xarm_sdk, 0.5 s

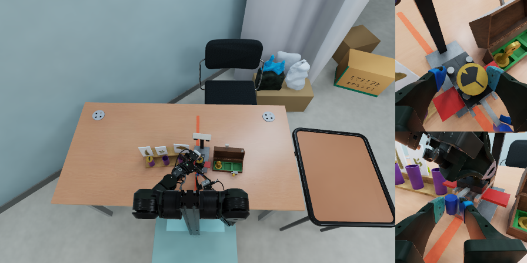R 251 -20 75, 89 46 1, 46 -89 0, 18. L 337 -24 105, 66 -52 -54, -64 -77 -4, 54. Camera -179 -37 1311, 50 2 -87, 1 -100 -1
right.set_servo_cartesian([250.8, -20.5, 75.0, -15.8, -89.3, -137.0])
right.set_gripper_position(163)
left.set_servo_cartesian([337.2, -24.4, 105.5, -175.5, -57.1, -43.4])
left.set_gripper_position(496)

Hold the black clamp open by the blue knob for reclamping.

right.set_servo_cartesian([258.0, -21.4, 75.2, -54.4, -89.5, -98.4])
right.set_gripper_position(0)
left.set_servo_cartesian([337.1, -24.5, 105.5, -175.6, -57.1, -43.4])
left.set_gripper_position(507)
